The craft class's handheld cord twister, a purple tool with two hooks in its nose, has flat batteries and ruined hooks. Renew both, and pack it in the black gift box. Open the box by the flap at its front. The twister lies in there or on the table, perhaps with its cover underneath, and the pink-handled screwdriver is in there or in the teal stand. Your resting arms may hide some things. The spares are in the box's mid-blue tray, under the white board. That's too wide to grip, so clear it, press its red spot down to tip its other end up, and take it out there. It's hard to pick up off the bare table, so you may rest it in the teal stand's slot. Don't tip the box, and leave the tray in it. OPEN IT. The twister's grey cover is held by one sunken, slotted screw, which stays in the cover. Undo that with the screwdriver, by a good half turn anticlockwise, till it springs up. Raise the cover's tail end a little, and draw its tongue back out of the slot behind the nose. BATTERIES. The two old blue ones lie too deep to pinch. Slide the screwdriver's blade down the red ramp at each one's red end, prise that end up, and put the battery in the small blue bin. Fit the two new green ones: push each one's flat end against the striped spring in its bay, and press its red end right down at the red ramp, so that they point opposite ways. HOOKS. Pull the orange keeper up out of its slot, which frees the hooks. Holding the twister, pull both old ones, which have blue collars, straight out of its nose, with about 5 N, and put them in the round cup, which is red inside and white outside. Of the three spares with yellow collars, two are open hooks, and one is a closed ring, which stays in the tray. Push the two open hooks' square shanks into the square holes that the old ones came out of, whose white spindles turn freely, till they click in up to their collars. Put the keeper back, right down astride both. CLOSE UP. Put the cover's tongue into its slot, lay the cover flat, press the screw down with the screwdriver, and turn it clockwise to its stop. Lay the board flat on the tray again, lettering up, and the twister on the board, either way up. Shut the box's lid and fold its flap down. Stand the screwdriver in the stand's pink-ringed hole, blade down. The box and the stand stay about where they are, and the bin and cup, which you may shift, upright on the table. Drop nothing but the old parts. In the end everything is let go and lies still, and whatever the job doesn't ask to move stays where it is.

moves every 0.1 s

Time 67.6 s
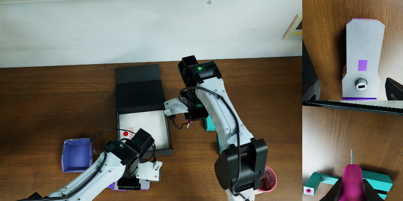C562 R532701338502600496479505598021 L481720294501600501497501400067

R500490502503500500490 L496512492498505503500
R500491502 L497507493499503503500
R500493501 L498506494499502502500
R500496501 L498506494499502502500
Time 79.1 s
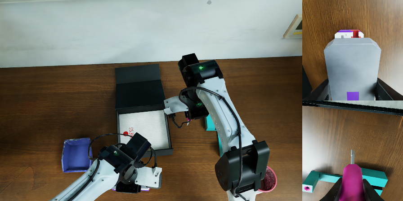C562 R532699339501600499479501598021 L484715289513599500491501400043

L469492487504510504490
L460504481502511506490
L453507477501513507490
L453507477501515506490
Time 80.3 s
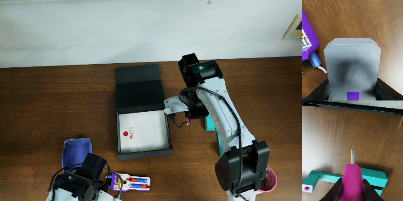C562 R532699339501600499479501598021 L453724275501600501462502407043

L482521486499508503490
L483518486498507502490
L487514488499506502490
L491513490499505501490
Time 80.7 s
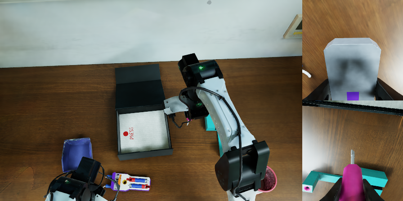C562 R532699339501600499479501598021 L449729274500600501458501409043

L494513491499504501490
L495513491
L495514490
L495515489497501501490
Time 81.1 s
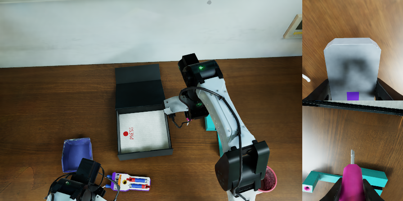C562 R532699339501600499479501598021 L449731274500600503456503410043

L495515488497501501490
L495512488497500501490
L495509488497500501490
L495507489497500501490
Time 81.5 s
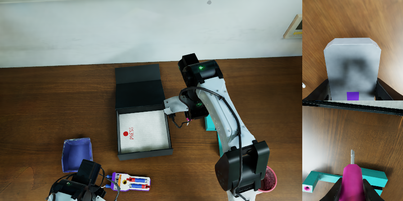C562 R532699339501600499479501598021 L449733274500600502456502410043

L495507490497500501490
L495507490497500501490
L495507490
L496505492
L498503496
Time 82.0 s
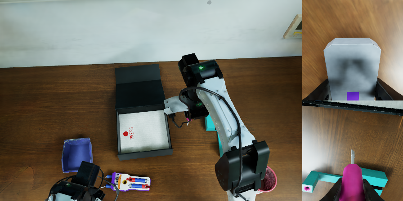C562 R532699339501600499479501598021 L448734272500600500456500410043

L499501498
hold
hold
hold
hold
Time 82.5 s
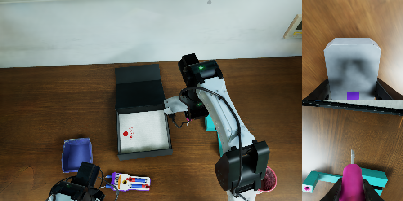C562 R532699339501600499479501598021 L448735271500600499456499410043

R496490489501504506490 L500500501501500500524
R492481477501507511490 L500500500501500500524
R489469472503509514490 L500499500500500500515
R485453471508511518490
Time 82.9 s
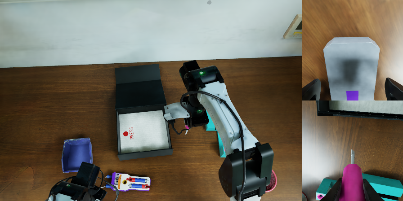C562 R530699331495600493484506599021 L448735271499600500456499410066

R483451468509513521490
R485461471506511518490
R485473470503511519490 L502494507503500499500
R485482469503512520490 L504489514506500499500
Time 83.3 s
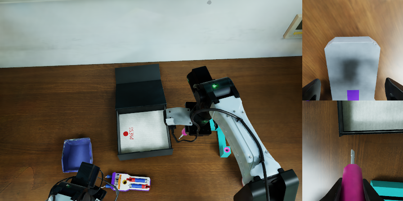C562 R526692321478598499493500600021 L448734271500600501456500410066

R485487464501512521490 L502476508503500499500
R486486464501512521490 L501464501499500500500
R488485475502509517490 L501467502
R488492476501508517490 L503480509503500499500
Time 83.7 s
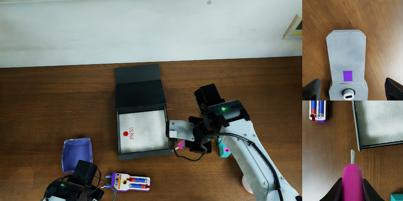C562 R523692311463593501503500600021 L447726270499600499455499411066

R487499474500508518490 L503491508
R488506468499508519490 L503494506
R486508468499508520490 L503494506
R486510468498508520490 L503495506
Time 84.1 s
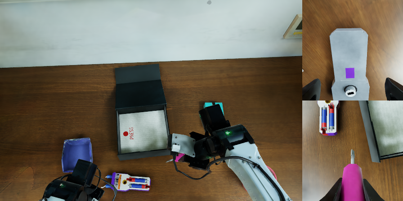C562 R520699301449586503509502600021 L447725271499600500455500411066

R486511467496507520490 L503496505
R489503477497506515490 L502498502
R489502478497505515490
R488503481499505515490
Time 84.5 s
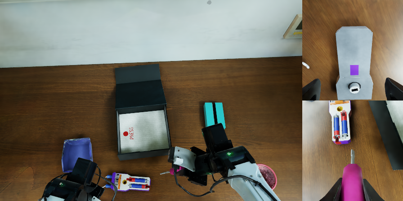C562 R517706293438579502514508599021 L448724272499600501455501411066

R489505478498504515490
R490505483498503512490
R490503489499502510490
R492502494500501508490
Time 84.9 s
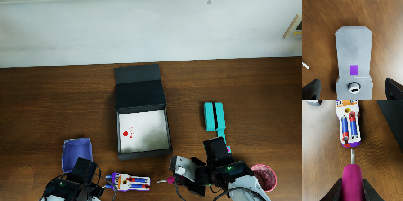C562 R516711288432573502517512598021 L448724272499600501455500410066

R493500495500501507490
R493499496501500506490
R493499497501500505490
R493499497501500505490
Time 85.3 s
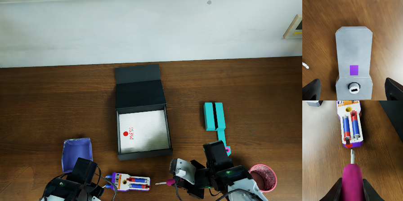C562 R515714287430571503517513598021 L448724272499600501456500410066

R493499497501500505490
R493501496500500504490
R494498497500500504490
R495496498500499504490
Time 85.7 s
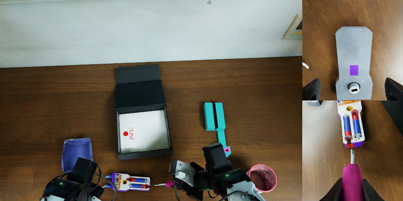C562 R515716286429570503518513598021 L448724272499600501456500410066

R495494499500499503490
R495494500501499503490
R495494501501499503490
R495494500501499503490
R496495500
